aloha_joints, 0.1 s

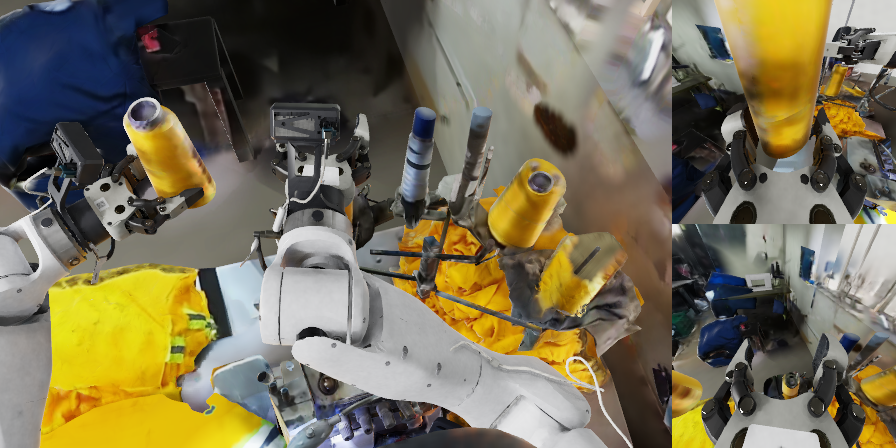R joints -27 -88 41 -94 -112 55 76, 601 -66 524, 97 -25 -4, -25 -97 0, 87. L joints 33 -66 -74 -67 28 -56 -35, 607 121 474, 42 -91 1, -91 -42 0, 73. Camera 167 18 1061, 48 -11 -87, -22 -98 0
[0.578, -1.145, -1.289, -1.166, 0.493, -0.971, -0.602, 0.61, -0.474, -1.527, 0.715, -1.648, -1.962, 0.953, 1.334, 0.72]

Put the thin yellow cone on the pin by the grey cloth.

[0.570, -1.123, -1.254, -1.166, 0.489, -0.963, -0.578, 0.27, -0.522, -1.582, 0.741, -1.565, -2.036, 0.981, 1.290, 0.72]
